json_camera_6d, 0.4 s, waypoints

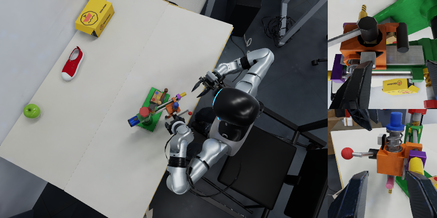R 150 -74 1032, -75 65 -12, -66 -73 17, 32. L 35 53 997, -28 -28 92, -88 46 -12, 48. Camera 1159, 0 -24 -97
{"right": {"position": [0.150, -0.074, 1.032], "rotation": [-0.022, -0.204, -0.979, -0.662, -0.730, 0.167], "gripper": 0.032}, "left": {"position": [0.035, 0.053, 0.997], "rotation": [0.391, 0.842, 0.372, -0.878, 0.462, -0.124], "gripper": 0.048}}

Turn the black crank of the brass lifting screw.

{"right": {"position": [0.024, -0.061, 0.944], "rotation": [-0.301, 0.133, -0.944, -0.753, -0.640, 0.150], "gripper": 0.032}, "left": {"position": [-0.047, 0.101, 1.037], "rotation": [0.289, 0.745, 0.601, -0.890, 0.441, -0.119], "gripper": 0.048}}
